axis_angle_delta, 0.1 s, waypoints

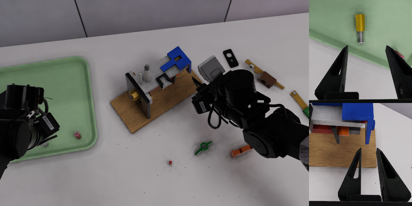R 422 -111 111, 80 35 -48, 46 -88 11, 19. L 340 285 88, 32 11 -94, 46 -88 5, 49. Camera 71 47 912, 36 -5 -93, -14 -99 0

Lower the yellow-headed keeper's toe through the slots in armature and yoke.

right position: 0.0 0.0 0.0; rotation: -0.50 0.86 0.10 0.7; gripper: 2.0
left position: 0.4 0.4 -1.3; rotation: 0.04 0.80 0.59 6.6; gripper: 5.0
